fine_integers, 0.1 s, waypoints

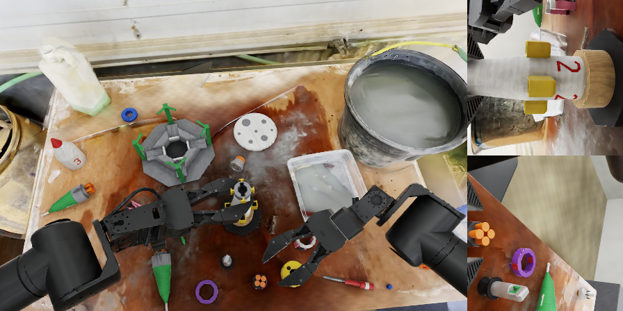R 214 -99 62, -43 75 -50, 87 50 0, 48. L 356 -41 147, 26 -93 -25, 96 27 0, 34. Camera 155 -5 761, 44 -3 -90, -7 -100 0
21420,-9879,6209,-10808,-18623,-6229,4765,35627,-4063,14673,11648,15340,-9050,3396

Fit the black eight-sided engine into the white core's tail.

21192,-9389,6760,-11085,-19122,-5989,5848,35710,-4005,14677,11717,15287,-9038,0
